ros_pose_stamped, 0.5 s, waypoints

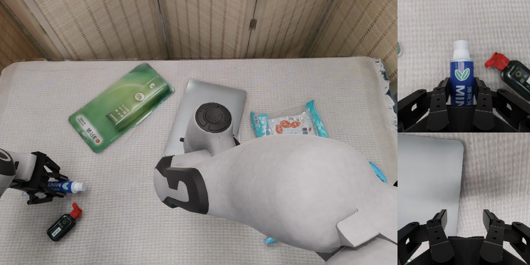R 411 5 73, 6 16 -99, -99 15 -3, 54. L 335 399 52, -2 -36 -93, -100 0 2, 35. Camera 152 -39 863, 41 4 -91, 2 -100 -3
right_pose: {position: {x: 0.4106, y: 0.0054, z: 0.0730}, orientation: {x: -0.652, y: 0.754, z: 0.042, w: 0.073}}
right_gripper: {position: 0.0539}
left_pose: {position: {x: 0.3354, y: 0.3987, z: 0.0524}, orientation: {x: 0.695, y: -0.695, z: 0.123, w: 0.136}}
left_gripper: {position: 0.0350}

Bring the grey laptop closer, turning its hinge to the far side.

right_pose: {position: {x: 0.4102, y: -0.0182, z: 0.0779}, orientation: {x: -0.621, y: 0.783, z: -0.022, w: 0.015}}
right_gripper: {position: 0.0537}
left_pose: {position: {x: 0.3419, y: 0.4179, z: 0.0301}, orientation: {x: 0.697, y: -0.696, z: 0.123, w: 0.122}}
left_gripper: {position: 0.0004}
